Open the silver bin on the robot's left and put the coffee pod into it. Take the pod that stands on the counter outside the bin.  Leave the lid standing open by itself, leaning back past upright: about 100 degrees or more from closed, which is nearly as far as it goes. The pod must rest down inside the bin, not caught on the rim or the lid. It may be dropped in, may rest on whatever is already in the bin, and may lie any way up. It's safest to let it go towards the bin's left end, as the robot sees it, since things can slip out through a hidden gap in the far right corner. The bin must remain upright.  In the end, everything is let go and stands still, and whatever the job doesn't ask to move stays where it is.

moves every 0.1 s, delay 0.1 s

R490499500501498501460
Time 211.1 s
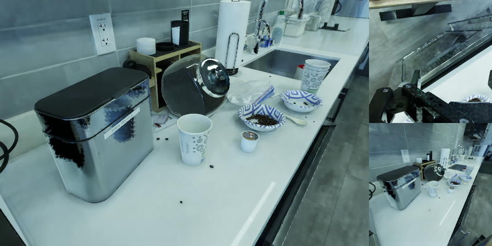C533 R627540366485597483408480467088e655462259

R480499499502497501460
R459498498505494503460
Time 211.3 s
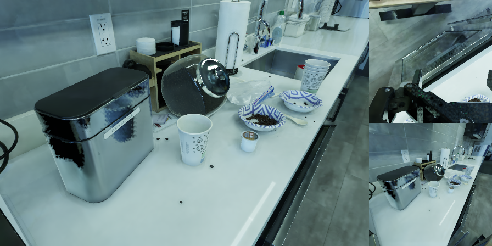C533 R626540366485597483408480466075e655462259

R442497497507491504460
R426497495510489505460
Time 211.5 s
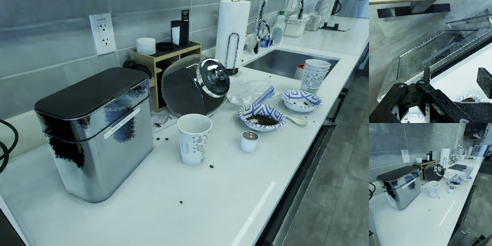C533 R619539366484598484410479461054e656462260

R418497493511489505460
R415498492511488506460
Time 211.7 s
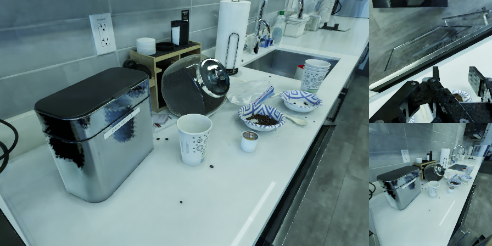C533 R610539365484598487413479456039e657462260

R415498491511488506466
R415499492511488506476
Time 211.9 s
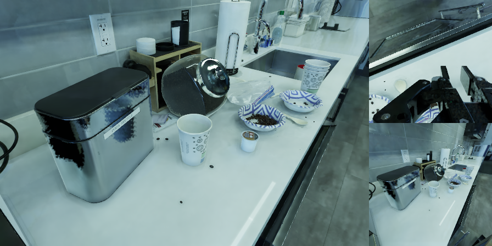C533 R597539364482598491417480449018e659462261

R415500493511488506487
R415502493510488506500
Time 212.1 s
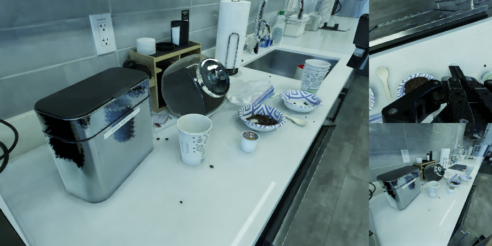C533 R581538362478598497423481440000e660461264

R414504494509488506500
R414505494509488506500
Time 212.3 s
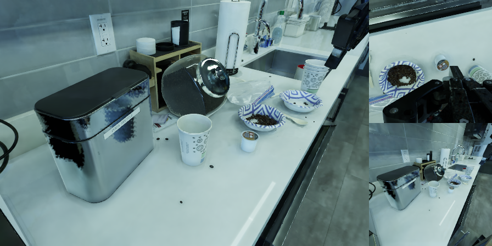C533 R568538361475597501428482433000e659459267

R412504495509488506500
R411503496508488506500
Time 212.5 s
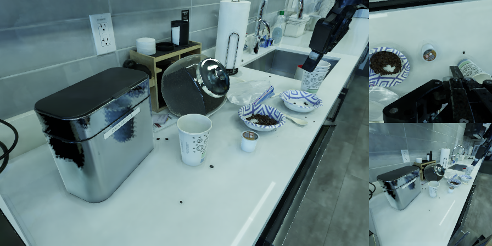C533 R556539359472596505433484427000e657457271

R409503496508488506500
R408504496508487505500
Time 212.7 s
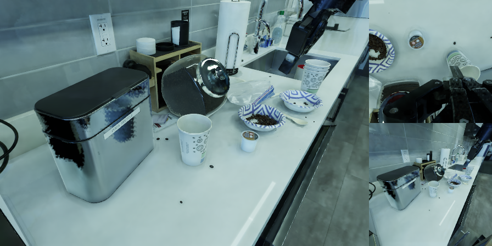C533 R547539358470595507437486424000e654455275

R407505496508487505500
R406506495508487505500
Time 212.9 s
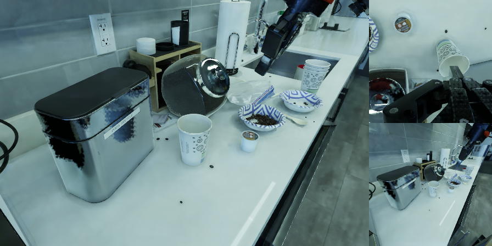C533 R531540356466593510445489418000e647453281

R406507495508487505500
R406508496509486505500
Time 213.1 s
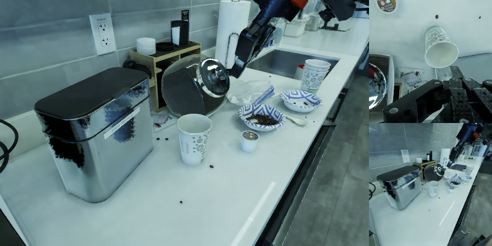C533 R518541354462592512451491413000e640451286

R406509496509486505500
R412509496508488505500
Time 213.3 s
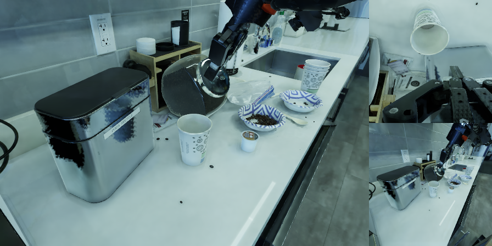C533 R509542353460591513456494410000e634451291

R418509497507489505500
R435507499506492504500
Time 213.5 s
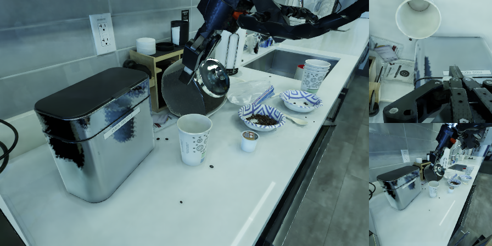C533 R494544352456588515464498407000e625451297

R449505500504494503500
R467502501502497502500
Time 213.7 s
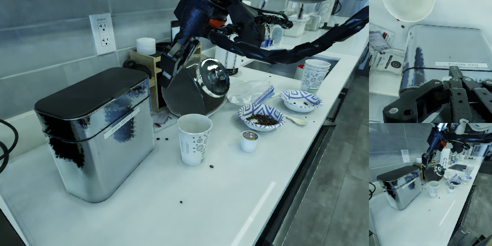C533 R488545351454588515467499406000e621452301

R480498502
R489497502
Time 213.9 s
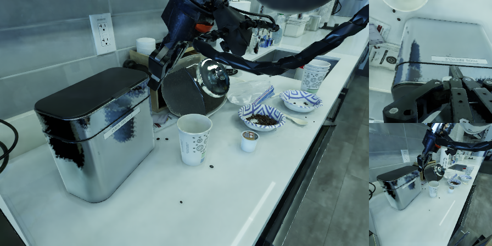C533 R483546351453587515469500405000e617453304

R494496502
R496497501
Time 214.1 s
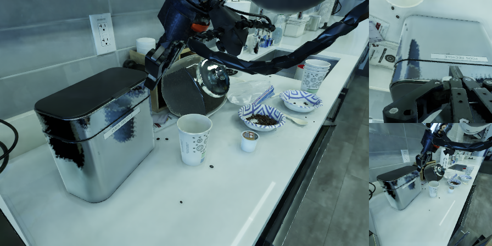C533 R482546351453587515469500405000e617453304

R496498501
R497498500
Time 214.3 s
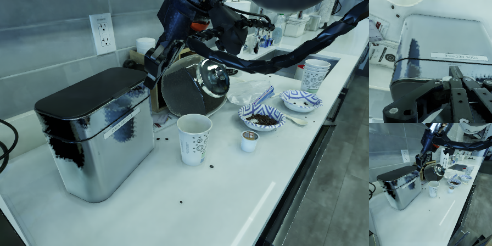C533 R482545351453587515469500405000e616453304

R497499500
hold
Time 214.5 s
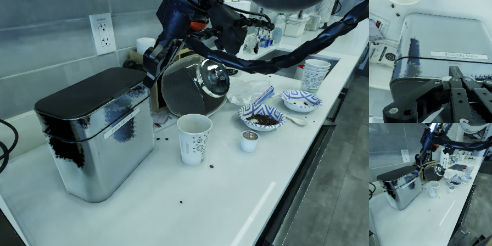C533 R482545351453587516469500405000e616453304

hold
hold
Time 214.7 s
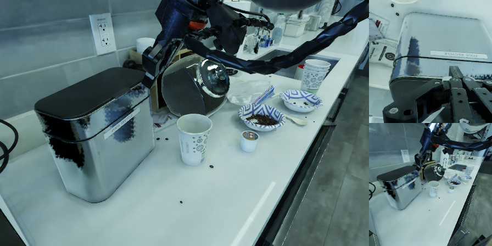C533 R481545351453587516469500405000e616453304

hold
hold
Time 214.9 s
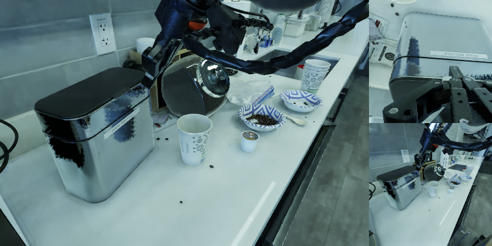C533 R481545351453587516469500405000e616453304

hold
R497508498
R492515495
R487526491
